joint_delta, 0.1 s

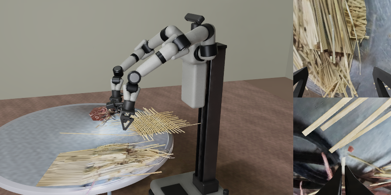R joints -38 55 -54 -90 -45 -31 -60, 415 -248 36, -1 0 -100, 52 85 0, 4. L joints -85 26 -108 -50 105 43 -12, 507 269 160, 20 -5 -98, -29 -96 -1, 89. Camera 910 1703 847, -32 -88 -34, -94 34 0

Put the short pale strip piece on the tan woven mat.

R479527489454526515488498 L500500500500500500500501
